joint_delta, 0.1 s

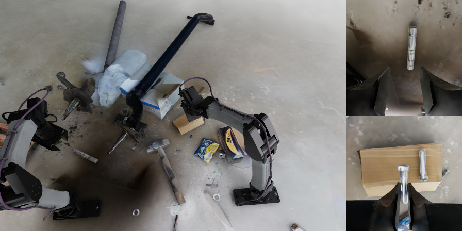R joints 35 114 88 -32 8 9, 397 -141 92, 51 18 -84, 39 -92 4, 11. L joints 12 86 75 -70 -12 -49, 259 466 156, 10 23 -97, 89 -46 -2, 46. Camera -125 -30 945, 53 -2 -85, -7 -100 -1

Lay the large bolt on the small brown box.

R484517507521460471489 L500500500500500500501
